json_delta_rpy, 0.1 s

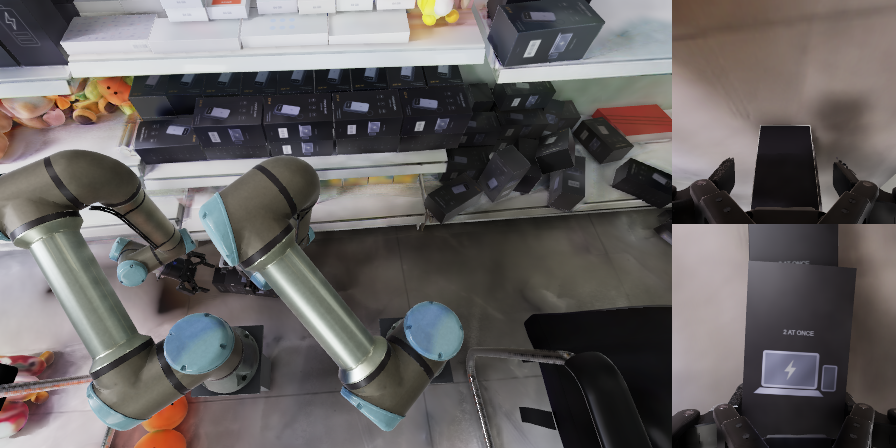R 309 231 75, 0 0 -100, 99 -11 0, 75. L 326 398 66, -8 -71 -69, 99 -11 0, 87. Camera -156 -36 1267, 49 -2 -87, -5 -100 -1

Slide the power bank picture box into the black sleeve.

{"right": {"grip": 0.84}, "left": {"position": {"x": 0.0, "y": -0.7, "z": 0.1}, "rotation": {"roll": -0.2, "pitch": 0.0, "yaw": -0.1}, "grip": 0.54}}
